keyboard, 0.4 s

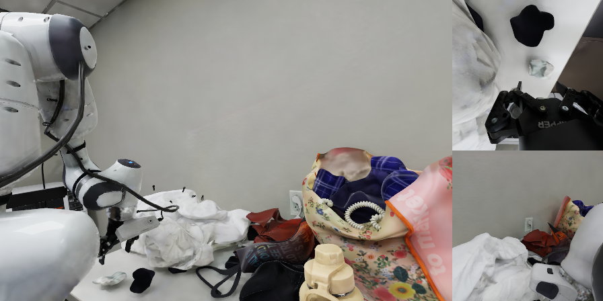R -401 332 826, -32 91 25, -57 3 -82, 89. Camera 427, 0 1 100, 100 8 0

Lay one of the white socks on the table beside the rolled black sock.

> d1 r3
